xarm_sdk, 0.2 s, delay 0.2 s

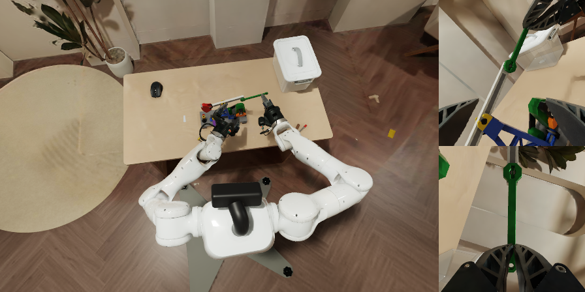R 570 -187 261, 94 33 -8, -2 29 96, 10. L 519 -34 213, 85 -49 -19, -49 -61 -62, 85. Camera -32 48 1280, 33 -1 -94, -5 -100 0
right.set_servo_cartesian([570.2, -187.1, 260.8, 94.8, 16.0, 110.9])
right.set_gripper_position(97)
left.set_servo_cartesian([518.9, -34.1, 213.4, -106.6, -49.6, -107.0])
left.set_gripper_position(842)

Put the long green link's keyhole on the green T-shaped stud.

right.set_servo_cartesian([579.4, -186.2, 261.9, 94.6, 15.9, 111.0])
right.set_gripper_position(0)
left.set_servo_cartesian([518.8, -33.9, 213.4, -106.7, -49.6, -106.9])
left.set_gripper_position(850)
